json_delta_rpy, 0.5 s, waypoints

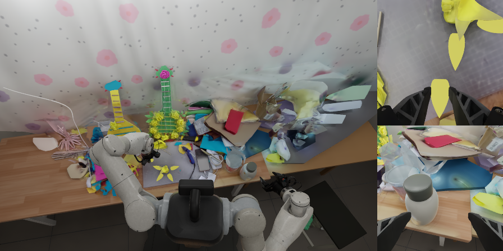R 253 -410 155, 75 31 -58, 38 -93 0, 82. L 393 290 43, 0 0 -100, -96 29 0, 24. Camera -153 11 1331, 53 2 -85, 3 -100 -1

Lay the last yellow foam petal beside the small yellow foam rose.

{"left": {"position": {"x": -1.2, "y": -20.8, "z": -0.4}, "rotation": {"roll": 0.1, "pitch": 0.1, "yaw": -12.9}, "grip": 0.16}}
